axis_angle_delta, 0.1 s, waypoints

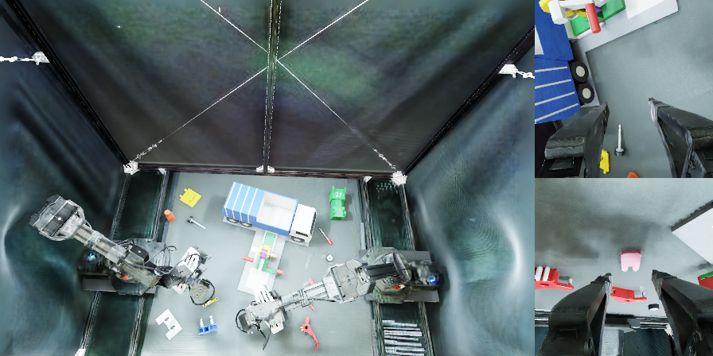R -115 -76 35, 23 -44 -87, 88 47 -1, 37. L -5 190 161, 32 -52 -79, -73 40 -55, 40. Camera -218 11 1257, 44 -2 -90, 3 -100 3

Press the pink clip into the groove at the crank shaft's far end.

right position: 0.4 -0.6 -1.3; rotation: 0.73 -0.65 -0.20 0.7; gripper: 3.8
left position: 0.0 0.0 0.0; rotation: -0.57 -0.62 -0.54 0.5; gripper: 4.1
